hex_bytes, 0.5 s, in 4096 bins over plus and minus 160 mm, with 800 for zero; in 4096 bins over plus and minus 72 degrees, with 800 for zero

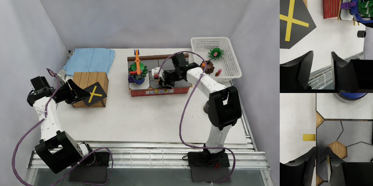R 87 832 537, -73 67 10, -4 -20 98, 22. L -299 737 428, 55 54 64, 71 -71 -1, 37. Camera 958, -3 86 51, 100 4 0

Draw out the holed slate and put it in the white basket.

8018058037F77FB7FCE417CB2DA8A46E28545858CB
